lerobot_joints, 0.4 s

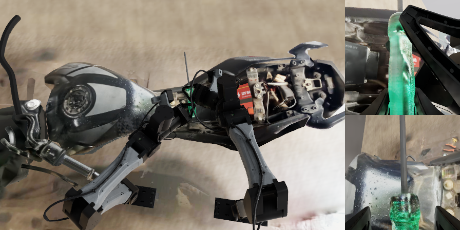R joints 20 92 76 -18 -36 45, 393 21 995, 42 78 -46, 15 -56 -81, 60. L joints -32 70 55 -13 2 -65, 333 15 994, 73 -50 -46, 12 -57 81, 25. Camera 30 -32 1821, 30 12 -95, 14 -99 -8
{"right_j1.pos": 20.2, "right_j2.pos": 92.1, "right_j3.pos": 75.8, "right_j4.pos": -18.1, "right_j5.pos": -35.7, "right_j6.pos": 44.7, "right_grip.pos": 61, "left_j1.pos": -31.6, "left_j2.pos": 69.5, "left_j3.pos": 55.0, "left_j4.pos": -13.0, "left_j5.pos": 2.4, "left_j6.pos": -64.9, "left_grip.pos": 25}

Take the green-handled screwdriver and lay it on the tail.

{"right_j1.pos": 20.2, "right_j2.pos": 92.0, "right_j3.pos": 75.5, "right_j4.pos": -17.6, "right_j5.pos": -35.6, "right_j6.pos": 44.6, "right_grip.pos": 17, "left_j1.pos": -31.5, "left_j2.pos": 69.6, "left_j3.pos": 55.1, "left_j4.pos": -13.1, "left_j5.pos": 2.3, "left_j6.pos": -65.0, "left_grip.pos": 0}
